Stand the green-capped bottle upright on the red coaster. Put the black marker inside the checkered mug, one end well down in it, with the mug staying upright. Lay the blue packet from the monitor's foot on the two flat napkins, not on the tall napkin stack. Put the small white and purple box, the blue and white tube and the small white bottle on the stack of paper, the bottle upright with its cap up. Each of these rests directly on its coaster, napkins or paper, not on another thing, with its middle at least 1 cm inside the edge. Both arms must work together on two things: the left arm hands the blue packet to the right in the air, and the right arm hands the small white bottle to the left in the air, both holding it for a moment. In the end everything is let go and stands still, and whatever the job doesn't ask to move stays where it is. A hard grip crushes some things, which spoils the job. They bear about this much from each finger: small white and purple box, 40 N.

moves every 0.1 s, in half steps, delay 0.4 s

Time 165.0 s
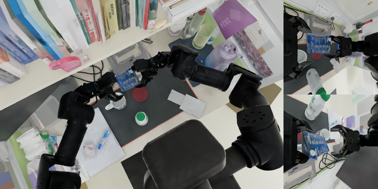C578 R490749317433569473462498592070e600697291 L473744309562571532542505409090e431694207

R574526466495520503490 L462518456504490483500
R551520472496512501490 L474516470501494489500
R551520474498514501490 L476514471503494489500
R559516474497520505490 L473510466506492484500
R574526466495522503490 L462520458504488484500
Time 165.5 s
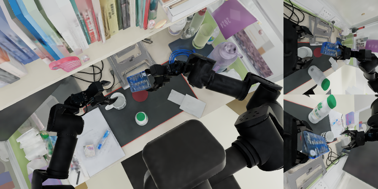C578 R504752313426565483476497597070e616696281 L466743301568563538547504412072e428693196

R553522472496514501490 L476516471501492489500
R551520472496512501490 L482512480500496494500
R559516474499518504490 L483506484504496493500
R574524466497522503490 L480508478502494491500e511508479
R552522468496514501490 L488508485500496494500
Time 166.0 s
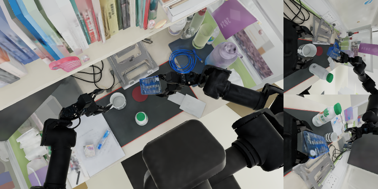C578 R518756308422562495492498600070e630691270 L459746293572552545552501415072e428693186

R550520470496514501490 L495504495
R559516474499520504490
R574524466499522504490
R552524470496514501490
R553524472496514499490
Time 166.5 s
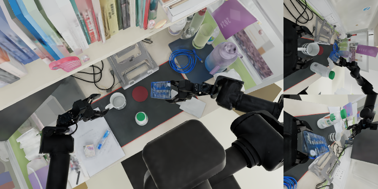C578 R531759304420559506507498600070e639685260 L456747289574547549555500417072e430694182

R560516476499520504490
R574526466499522504490
R553524472498514501490
R551522474496516501490
R559516479499520504490
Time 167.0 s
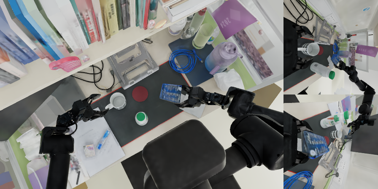C578 R544761299419555520522498597070e645679250 L456747289574547549555500417072e430695182

R574528466499522502490
R549520475498514501490
R534532481498510501490
R529536491501510502490
R528544487498510501490
